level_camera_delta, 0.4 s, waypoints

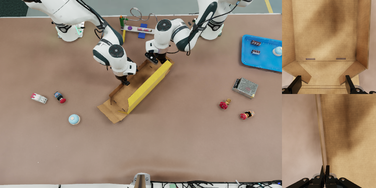R -125 999 452, 0 100 0, 67 0 -74, 4. L 108 985 583, 0 100 -1, -73 1 68, 85. Camera 1044, -1 94 35, 100 1 0

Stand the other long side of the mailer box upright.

R499514500500504500499 L500508504501500500499
